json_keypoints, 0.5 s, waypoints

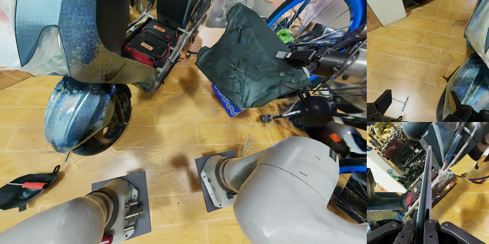R 387 -499 519, 71 64 -29, 36 -69 -63, 10. L 346 453 600, 48 1 -88, 3 -100 1, 88. Camera 102 -18 787, 30 -17 -94, -21 -97 11
{"right": {"points": [301.8, -575.5, 554.4, 381.5, -488.3, 528.8, 392.2, -508.8, 509.8]}, "left": {"points": [288.4, 451.8, 705.3, 347.3, 398.5, 600.4, 344.5, 506.6, 599.7]}}

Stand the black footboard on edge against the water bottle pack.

{"right": {"points": [197.6, -577.7, 400.7, 300.2, -525.8, 365.0, 305.0, -543.9, 358.1]}, "left": {"points": [288.4, 451.8, 705.3, 347.3, 398.4, 600.4, 344.5, 506.6, 599.7]}}
